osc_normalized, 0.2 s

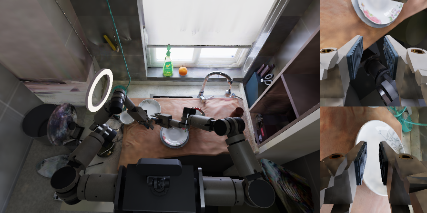R 489 70 89, 47 66 -59, 73 8 67, 14. L 350 73 234, -17 -43 -88, -31 -83 47, 25. Camera -86 -21 1238, 50 3 -87, 3 -100 -2

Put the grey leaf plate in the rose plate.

[-0.075, 0.146, -0.014, 0.032, 0.119, -0.099, 0.66, 0.000, 0.000, 0.000, 0.000, 0.000, 0.000, 0.31]
